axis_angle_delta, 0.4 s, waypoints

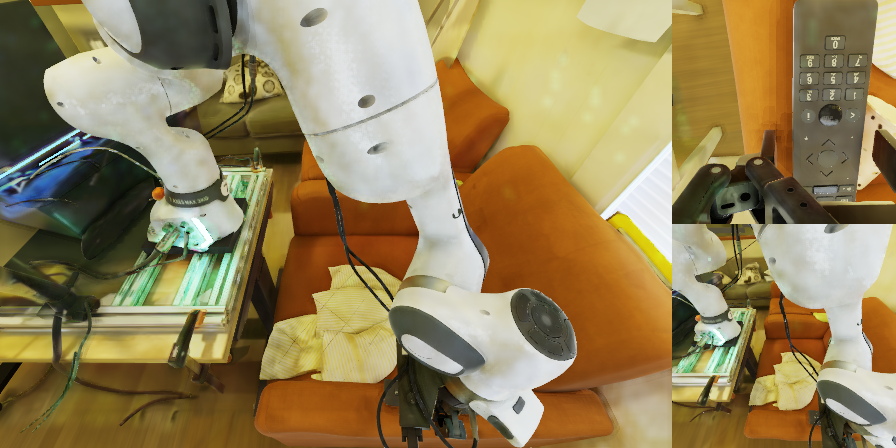R 475 -358 219, -11 0 -99, 8 100 -1, 65. Camera 317 -475 826, -3 68 -73, 100 1 -3

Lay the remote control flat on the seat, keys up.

position: 0.0 0.0 0.0; gripper: 2.6
